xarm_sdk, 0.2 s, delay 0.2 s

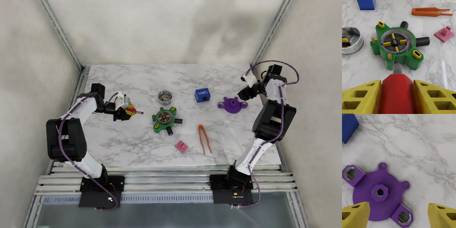R 452 -421 128, 50 29 -82, 63 -77 11, 59. L 312 168 149, 12 -87 -48, -99 -14 1, 30. Camera -171 -4 943, 51 -2 -86, -1 -100 1
right.set_servo_cartesian([451.7, -421.2, 128.0, 172.3, -34.5, 43.5])
right.set_gripper_position(539)
left.set_servo_cartesian([311.8, 167.6, 148.8, 178.5, -61.5, -80.6])
left.set_gripper_position(272)

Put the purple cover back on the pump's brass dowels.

right.set_servo_cartesian([428.4, -412.0, 86.6, 180.2, -34.8, 45.2])
right.set_gripper_position(548)
left.set_servo_cartesian([311.9, 167.8, 149.1, 178.5, -61.6, -80.6])
left.set_gripper_position(0)
